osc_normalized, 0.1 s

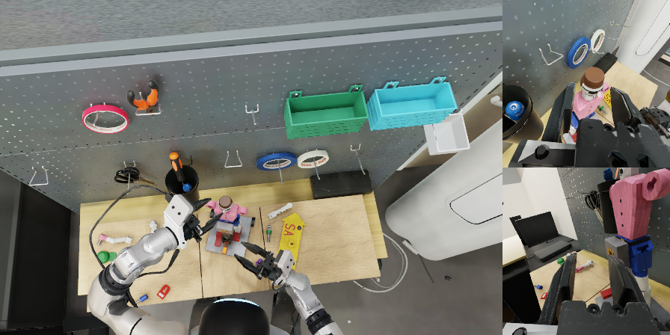R 231 21 242, 43 89 14, 88 -38 -28, 34. L 303 90 380, 67 -64 -37, -70 -71 -3, 40. Camera 75 -10 1257, 36 2 -93, 8 -100 1

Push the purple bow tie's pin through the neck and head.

[-0.002, -0.045, -0.081, -0.050, 0.192, -0.050, 0.19, 0.000, 0.000, 0.000, 0.000, 0.000, 0.000, 0.00]
